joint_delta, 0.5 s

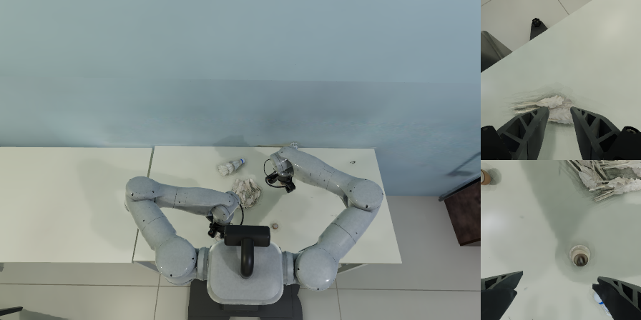R joints 8 -47 -18 -103 3 29 79, 412 -177 137, 4 -13 -99, 89 46 -2, 78. L joints 6 -49 23 -128 14 -34 -81, 177 120 53, -22 17 -96, 54 84 2, 23. Camera -116 15 1334, 47 1 -88, 4 -100 1

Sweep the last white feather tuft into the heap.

R500500500500500500500501 L555521496492547474494501
